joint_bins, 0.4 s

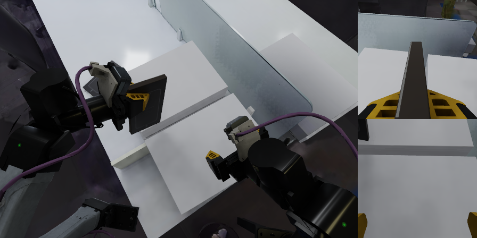R joints 52 69 75 -48 10 8, 234 -62 291, 60 47 -65, 62 -78 1, 93. L joints -10 67 77 -36 37 12, 308 156 370, 61 -72 -34, -75 -66 6, 10. Camera 95 12 778, 36 11 -93, 14 -99 -7

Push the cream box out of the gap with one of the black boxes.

128 128 128 128 128 128 255 159 124 134 113 140 110 0
